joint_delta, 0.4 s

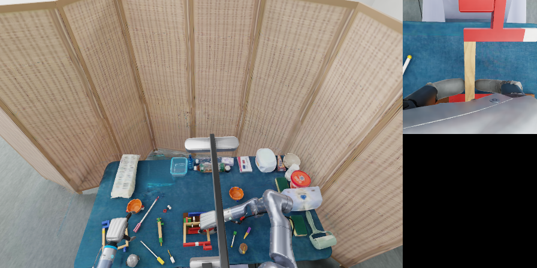R joints 77 -80 -9 -77 -127 50 30, 272 -25 97, -45 0 -89, -2 100 1, 12, tips -9 102 111, -23 122 132, -28 81 85, -45 83 78, -63 85 73. L joints -2 -60 1 -106 90 85 6, 296 350 190, 37 -54 -75, 92 8 39, 103, tips 0 66 144, 9 159 146, 16 84 79, 34 90 74, 51 88 66. Camera -97 30 1247, 69 -3 -72, -4 -100 0

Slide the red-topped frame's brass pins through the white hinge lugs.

R491473497525499499495488t500500500
